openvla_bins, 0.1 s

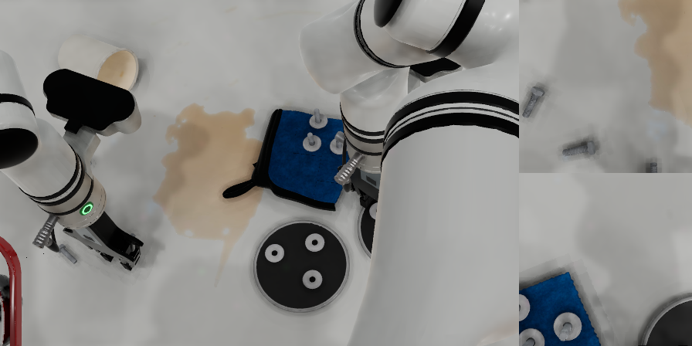R 133 35 919, 15 43 89, 77 51 -38, 27. L -160 93 949, 16 43 89, 89 33 -32, 20. Camera 871, -15 -43 -89

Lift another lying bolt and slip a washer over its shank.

128 128 128 128 128 128 57 128 128 128 128 129 128 0
